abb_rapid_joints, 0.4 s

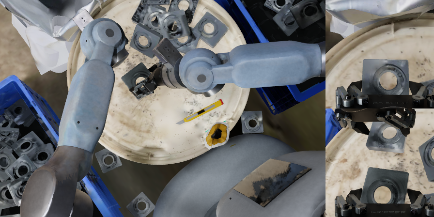R joints -31 60 -34 96 90 -31 46, 452 8 47, 39 33 -86, 23 -94 -25, 80. L joints 6 -75 43 -63 -119 36 -62, 571 32 43, 21 -5 -98, 1 -100 6, 81. Camera 204 113 1165, 13 -10 -99, -60 -80 0
T_ROB_R: MoveAbsJ [-31.5,60.2,-33.9,95.9,90.2,-31.2,46.5], vmax, fine, tool0;
T_ROB_R: g_MoveTo 80.4;
T_ROB_L: MoveAbsJ [6.4,-74.7,43.3,-63.2,-119.4,36.3,-61.6], vmax, fine, tool0;
T_ROB_L: g_MoveTo 81.3;

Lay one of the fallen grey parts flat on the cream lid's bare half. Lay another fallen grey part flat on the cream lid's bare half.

T_ROB_R: MoveAbsJ [-27.0,60.9,-40.2,91.4,91.6,-27.3,43.4], vmax, fine, tool0;
T_ROB_R: g_MoveTo 39.3;
T_ROB_L: MoveAbsJ [4.1,-77.5,47.5,-57.0,-118.8,35.9,-57.4], vmax, fine, tool0;
T_ROB_L: g_MoveTo 39.6;
